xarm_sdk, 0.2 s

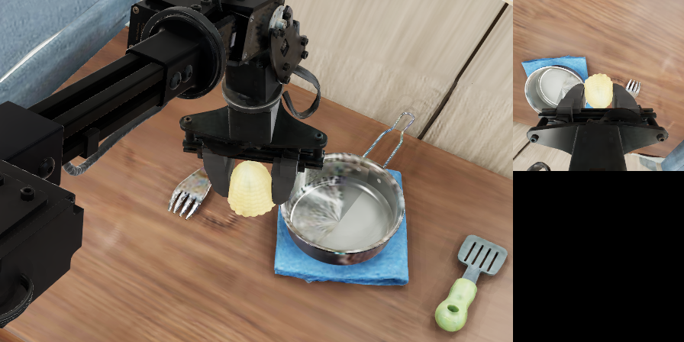R 365 15 87, 2 0 -100, -35 94 0, 31. Camera 35 -181 579, 54 31 -78, 50 -86 0
arm.set_servo_cartesian([364.6, 14.9, 86.9, -179.7, 1.1, -159.6])
arm.set_gripper_position(529)

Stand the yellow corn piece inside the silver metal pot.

arm.set_servo_cartesian([388.6, -11.3, 78.0, -180.6, 0.1, -162.6])
arm.set_gripper_position(0)
